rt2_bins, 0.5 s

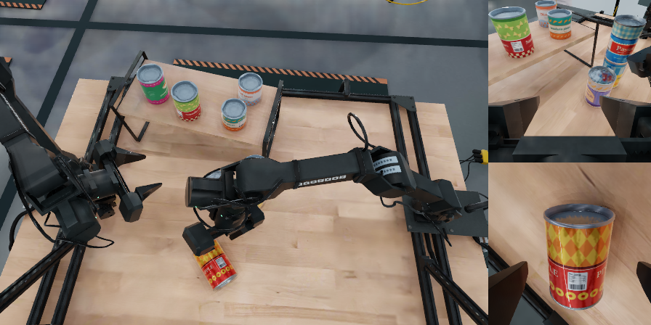R -140 78 93, -38 26 -89, 55 -71 -44, 79. L -5 246 175, 54 -70 -47, -79 -61 -1, 79. Camera -283 20 810, 45 2 -89, 7 -100 2

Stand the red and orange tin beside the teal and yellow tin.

0 113 137 94 128 128 128 0 128 128 128 128 128 128 0
